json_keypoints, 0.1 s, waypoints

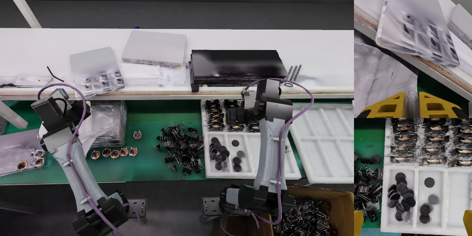R 277 -273 303, 45 1 -89, 1 -100 -1, 93. L 321 352 336, 88 4 -48, 31 -81 50, 8. Camera -115 14 920, 54 -4 -84, -3 -100 2
{"right": {"points": [223.0, -274.3, 409.9, 276.3, -216.6, 303.0, 277.3, -329.6, 302.3]}, "left": {"points": [215.5, 347.4, 393.9, 325.1, 340.5, 343.4, 316.3, 363.4, 329.2]}}

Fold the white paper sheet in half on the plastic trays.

{"left": {"points": [205.9, 379.7, 382.7, 317.9, 359.0, 343.3, 312.7, 374.7, 326.9]}}
